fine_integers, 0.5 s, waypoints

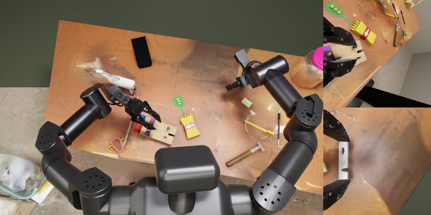R 563 -334 71, 22 12 -97, 47 -88 0, 91. L 340 70 122, -37 -66 -65, -78 60 -17, 34. Camera 13 58 1315, 32 -1 -95, -1 -100 1
56326,-33402,7069,-29665,-7346,-3823,9132,34012,7015,12157,9581,-21700,6592,3417

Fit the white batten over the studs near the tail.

56324,-33400,7066,-29666,-7367,-3825,4993,34985,10647,10428,12439,-17935,7196,3600
